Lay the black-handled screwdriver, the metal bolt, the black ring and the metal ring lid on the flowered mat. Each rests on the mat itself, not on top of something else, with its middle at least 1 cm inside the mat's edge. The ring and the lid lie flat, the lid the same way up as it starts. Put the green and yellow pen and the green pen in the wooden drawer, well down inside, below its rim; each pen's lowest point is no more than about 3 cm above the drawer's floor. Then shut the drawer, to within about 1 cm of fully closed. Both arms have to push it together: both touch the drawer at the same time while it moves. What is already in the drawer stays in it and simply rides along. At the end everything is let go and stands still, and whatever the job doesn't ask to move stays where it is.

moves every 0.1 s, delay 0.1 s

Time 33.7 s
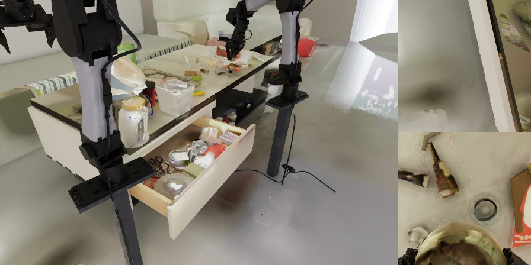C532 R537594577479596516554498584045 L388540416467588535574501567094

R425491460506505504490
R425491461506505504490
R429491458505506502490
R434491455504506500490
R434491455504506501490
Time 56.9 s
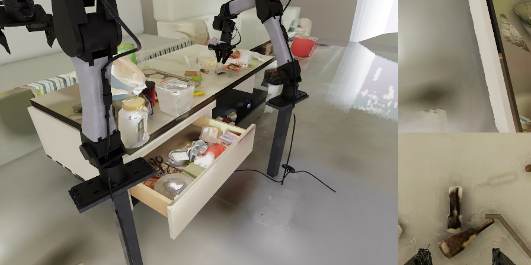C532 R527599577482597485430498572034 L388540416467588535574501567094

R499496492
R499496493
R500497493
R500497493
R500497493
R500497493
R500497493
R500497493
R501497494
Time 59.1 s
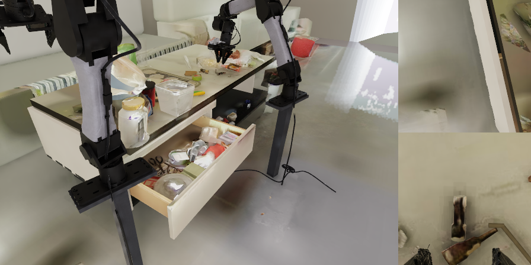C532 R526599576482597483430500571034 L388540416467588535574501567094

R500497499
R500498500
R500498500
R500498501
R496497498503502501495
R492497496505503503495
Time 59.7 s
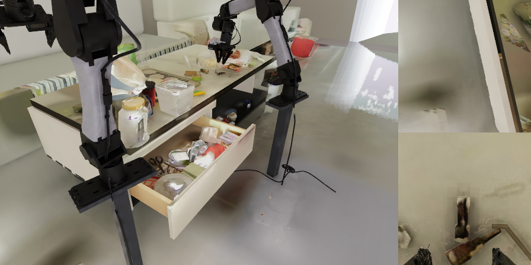C532 R527599575482597482430500571034 L388540416467588535574501567094

R493518495502504501500
R493535498501505500500
R493534505503505501500
R494531509503504502500
R495524511504502502500
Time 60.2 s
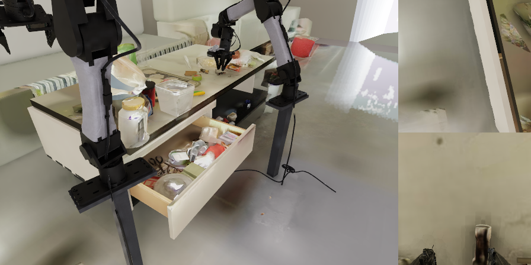C532 R526608571484597480431503572030 L388540416467588535574501567094

R497520512503501502500
R499515511503501502500
R500512509502501502500
R500510508
R501509507
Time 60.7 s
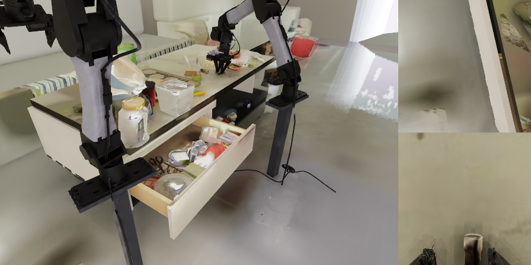C532 R525611572483597482431501572030 L388540416467588535574501567094

R501508507
R501508507
R501508507
R501508507
R501508507
R501508507
R501508507
R501507505
R502505504
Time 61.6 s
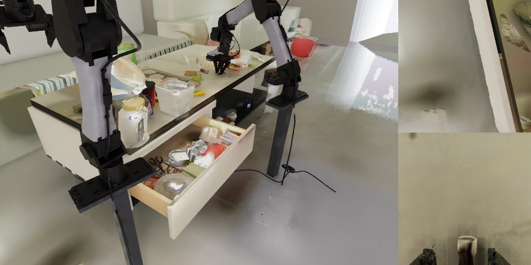C532 R525612572482597482430500572030 L388540416467588535574501567094

R502503503
R501501503
R502501502
R502501501
R502501501
R502501501
R502501502
R502501502
R502501501
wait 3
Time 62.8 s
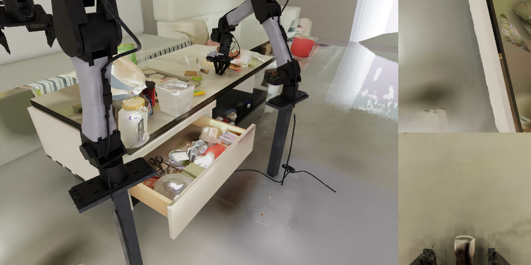C532 R525613573482597483431500572030 L388540416467588535574501567094

hold
R501500501500501499477
R501500501500501499477
R500500501500501500489
hold
hold
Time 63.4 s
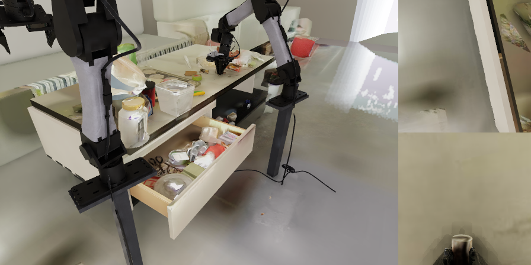C532 R525613573481597483431500572011 L388540416467588535574501567094

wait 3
R500473500501500500490
R500447500503500501490
R504430501504500499490
R509420502507500498490
R511435499506500497490
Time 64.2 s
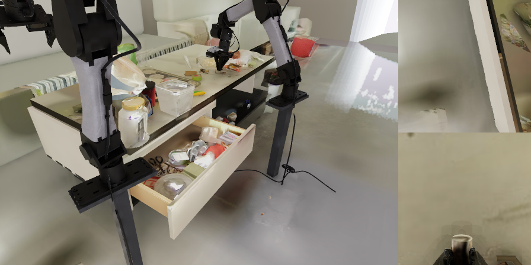C532 R524605574481597483431499572011 L388540416467588535574501567094

R513456496504500496490
R508487494499500497490
R501508495496500499490
R500507497
R500506497
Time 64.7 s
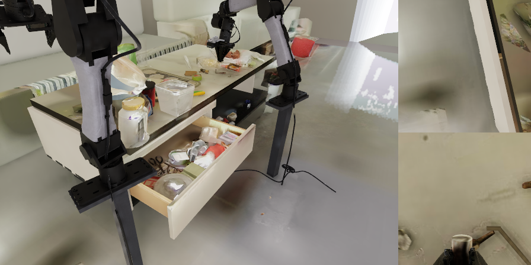C532 R525596574481597484431498572011 L388540416467588535574501567094

R500503498
hold
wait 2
R488487491501511502490
R477475484503523504490
R462473475504542504490
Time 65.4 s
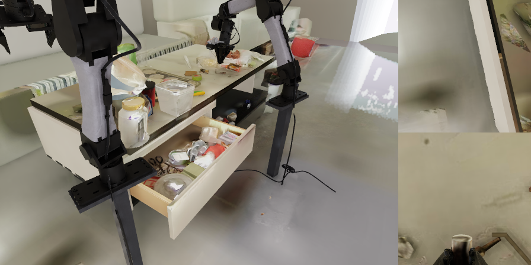C532 R525598573482597483435501576011 L388540416467588535574501567094

R448467469508555505490
R437468466508566508490
R434473469507574510490
R430486476506579511490
R425495480506583511490
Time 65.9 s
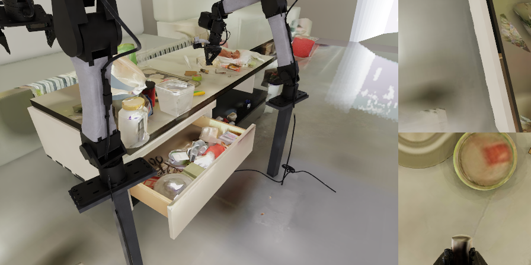C532 R505595554475597499496500600011 L388540416467588535574501567094

R431509483506571509490
R438526486505559506490
R459536492502540503490
R481534499500525501490
R491516509502514503490
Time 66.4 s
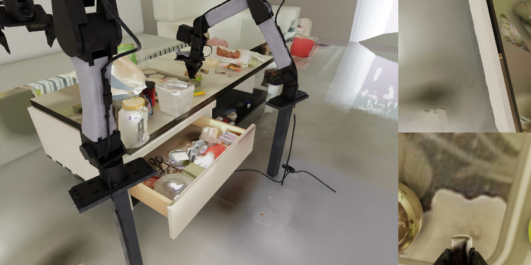C532 R488608541481598510549500587011 L388540416467588535574501567094

R494509514504507503490
R495504513505504502490
R495501512505503502490
R494498510505502502490
R494497509505502502490
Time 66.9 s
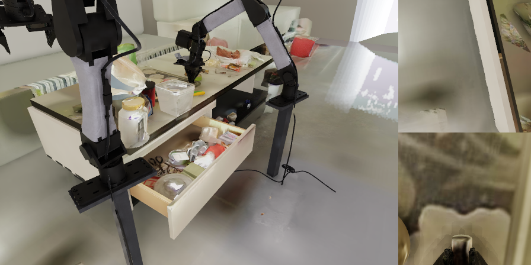C532 R488612542482598510555502584011 L388540416467588535574501567094

R495497509505502502490
R494497509505502502490
R494496509505502502490
R495497509505502502490
R494496509505502502490
R495496509505502502490
R495496509505502502490
R495496509505502502490
R495496509505502502490
R495496509505502502515
R495496508505502502515
R496497507504502501513
R498498505503501501500
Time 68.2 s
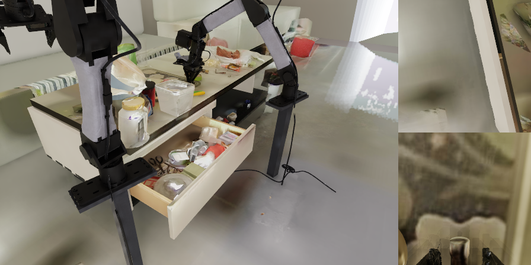C532 R487612544480597513556500583025 L388540416467588535574501567094

R498498503
R498498503
R501471506504503502500
R503444509507505503500
R507423496508503505500
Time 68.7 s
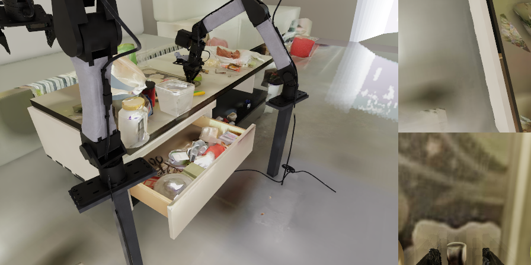C532 R487612544481597514556499583025 L388540416467588535574501567094

R508404483509501508500
R519418454503477506500
R527442428497453501500
R535469414496437495500
R540486410496429491500
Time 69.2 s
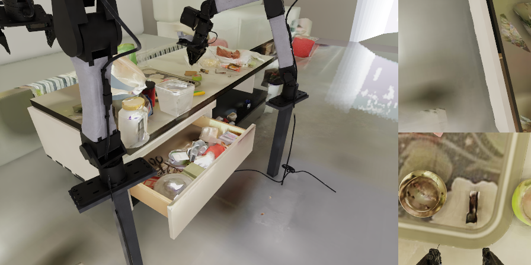C532 R493587531472595513533497594025 L388540416467588535574501567094

R530495416499436496500
R518495424500445502500
R511510448499463502500
R502524471498478501500
R498519490498489502500
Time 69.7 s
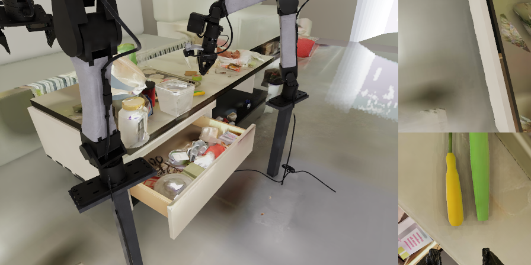C532 R502593508478598496475498597025 L388540416467588535574501567094

R495509496498494503500
R494500497498496503500
R495497495498496503500
R498497495498497502500
R498497495498497502500
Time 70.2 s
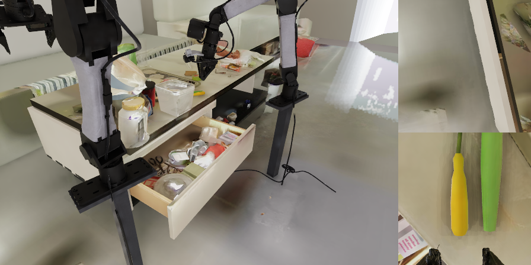C532 R501596508477597496473498596025 L388540416467588535574501567094

R499498495497497502500
R499498495497497501500
R500498495497497501500
R500498495498497501500
R500498495498497501500
R500498495498497501500
R500498495498497501500
R500498495498497501500
R500498495498497501500
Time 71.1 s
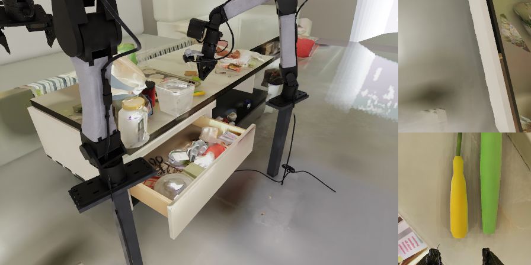C532 R501596508477597496472498596025 L388540416467588535574501567094

R500498496
R500498497
R500498498
R500498498
R500498498
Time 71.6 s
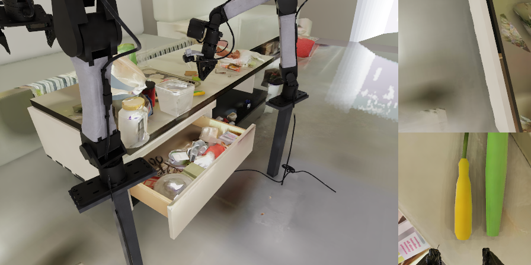C532 R501596507477597494470499596025 L388540416467588535574501567094

R500498499
R500498499
R500498499
R500498499
R500498499
R500498499
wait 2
R498509497499501500500
R496520494499502500500
R495533494
R493542494
R492540495
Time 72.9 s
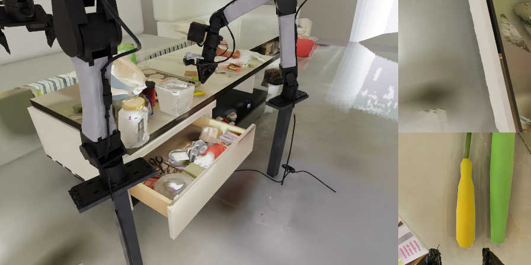C532 R501601507477597493471500596025 L388540416467588535574501567094

R492534496
R492523499
R493517501501500502500
R494512500
R496509500
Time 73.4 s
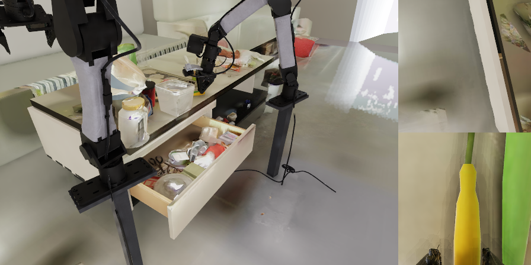C532 R500611506476597493471499596025 L388540416467588535574501567094

R498508500
R500508499
R500508499
R501508499
R501508499
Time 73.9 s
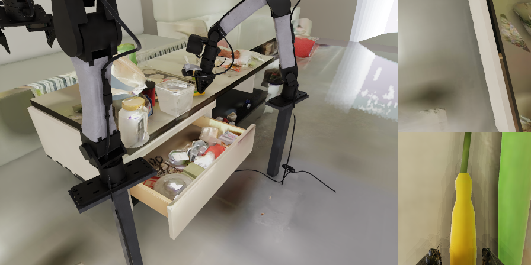C532 R499611507475597494471499596025 L388540416467588535574501567094

R501508499
R501508499
R501508499
R501508499
R501507499
R501504499
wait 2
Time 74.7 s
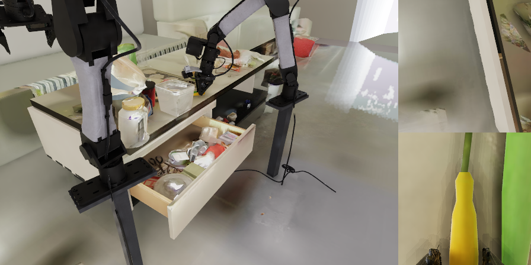C532 R499613507476597493471499596025 L388540416467588535574501567094

hold
R501501499500500500482
R500500500500500500482
R500500500500500500492
R500500500500500500493
R500500500500500500493
R500500500500500500493
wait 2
R504475501500500502490
R507450502501500503490
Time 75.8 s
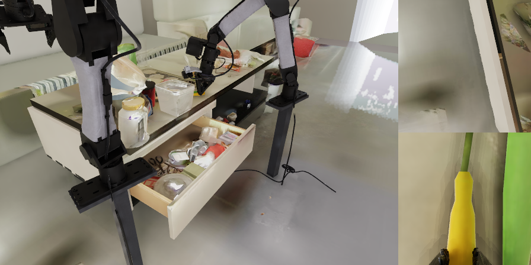C532 R499613506476597493471499596014 L388540416467588535574501567094

R514432503501500503490
R517419505501500504490
R512436506501500504490
R511461505
R510495505500501497490
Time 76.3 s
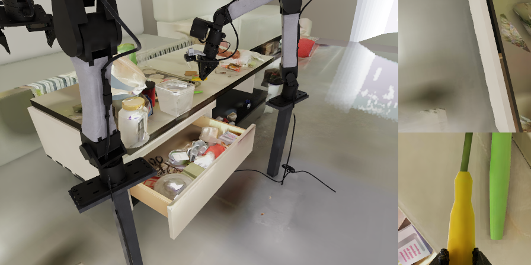C532 R501595506472596494470497595014 L388540416467588535574501567094

R506513506499501495490
R502511506500501497490
R502510506
R501503505
R499497506
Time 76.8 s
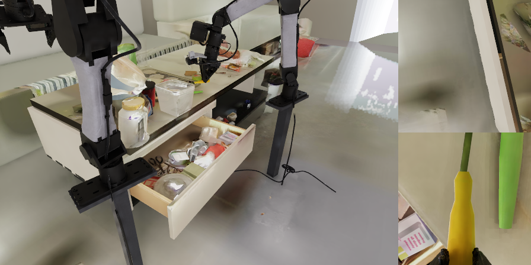C532 R504598506477597493470500595014 L388540416467588535574501567094

R499497506
R500497506
R500497505
R500497505
R500497506
R500497506
R500497505
R500497506
R500497506
R509488501503502503490
R519478496505504506490
R539477483505508506490
R551474469504511508490
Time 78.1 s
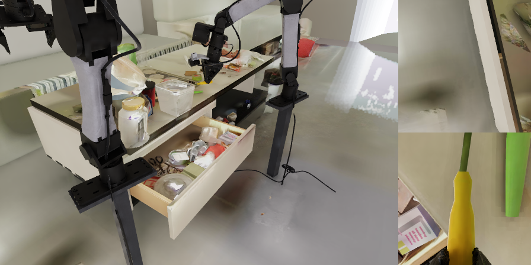C532 R508598505478597495471499596014 L388540416467588535574501567094

R565483460502519504490
R574494459501527500490
R546501447500534501490
R517504435498538504490
R484509430498540506490
